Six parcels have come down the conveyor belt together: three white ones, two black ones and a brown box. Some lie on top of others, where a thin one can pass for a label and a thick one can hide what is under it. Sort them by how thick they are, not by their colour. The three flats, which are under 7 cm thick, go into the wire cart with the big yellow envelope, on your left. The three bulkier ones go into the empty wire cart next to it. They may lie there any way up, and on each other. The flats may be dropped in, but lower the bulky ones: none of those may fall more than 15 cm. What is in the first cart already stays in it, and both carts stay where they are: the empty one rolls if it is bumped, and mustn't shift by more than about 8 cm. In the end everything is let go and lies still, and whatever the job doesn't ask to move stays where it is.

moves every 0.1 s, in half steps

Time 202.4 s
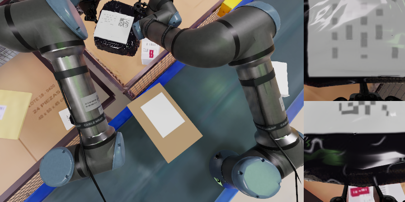C574 R482708422468594506522501597040 L411702438513599497479500402000

R464530516 L496544514
R464532518 L496546514
R462534518 L494548516
R462534518 L494548516
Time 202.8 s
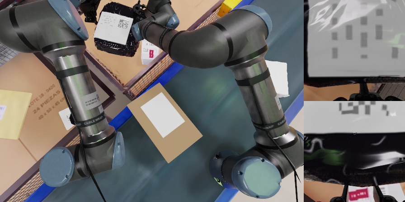C574 R480713424468594506522501597040 L409706439513599497479500402000

R462536518 L494548516
R462536518 L494550516
R466528514 L498542512
R466528514 L498542512
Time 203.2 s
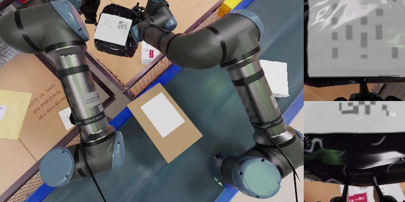C574 R478718426468594507522501597040 L407711442513599497479500402000

R466528514 L498542512
R466530516 L498544512
R464532516 L496548514
R464534516 L496548514
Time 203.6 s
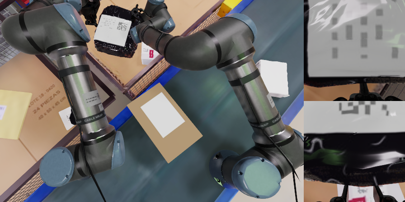C574 R477722427468594507522501598040 L405715443513599497479500402000

R464534516 L496550514
R464534518 L494550514
R464536518 L494550514
R466528514 L498542510
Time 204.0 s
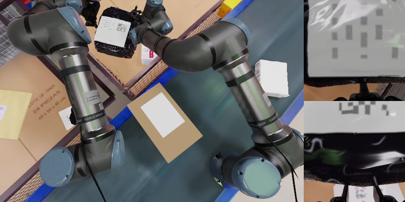C574 R474727430468594507522501598040 L403721445513599497479500402000

R466528514 L498542510
R466528514 L498544510
R466530514 L498546512
R466534516 L496548512
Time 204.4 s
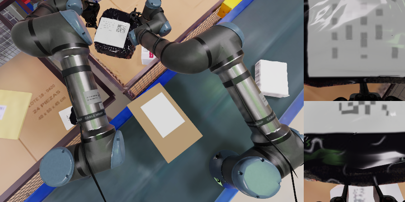C574 R473731431468594507522501598040 L401725447513599497479500402000

R464534516 L496550514
R464534516 L496550514
R464536516 L496550514
R464536516 L494550514
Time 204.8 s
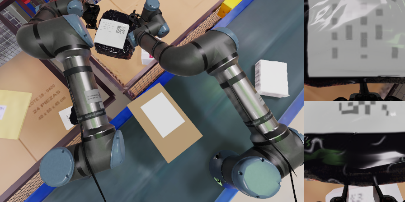C574 R471737433468594507522501597040 L399730449513599497479500402000

R466528512 L498542510
R468528512 L498542510
R468528512 L498544510
R466530514 L498546512
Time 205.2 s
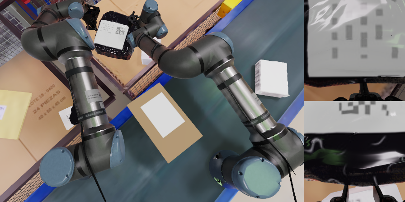C574 R469741435468594507522501598040 L397735451513599497479500402000

R466532516 L496548512
R468526512 L498542510
R470522510 L500538508
R472518508 L502532506
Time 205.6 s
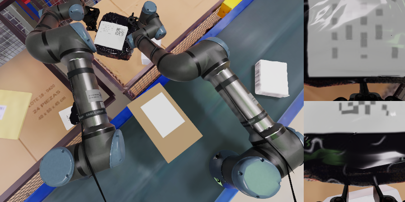C574 R467746437468594507522501598040 L396739453513599497479500402000

R486516506 L494522506
R498514502 L486514504
R506512500 L484508504
R514502498 L478498504
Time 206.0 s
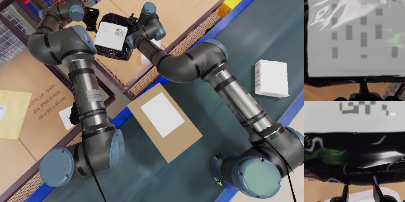C574 R466747438467594507522500598040 L395741453513599497478500402000

R524498494 L472488506
R524494496 L474488504
R520478498 L478480502
R514468498 L484474502
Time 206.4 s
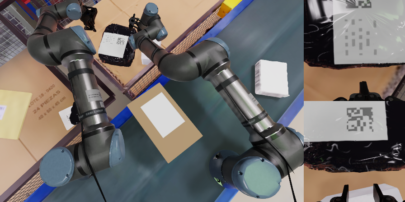C574 R469747437467594507521500598040 L392739454514599497478500402000

R510460500 L488466500
R508454500 L490456502
R506452500 L490448504
R506450500 L490450502
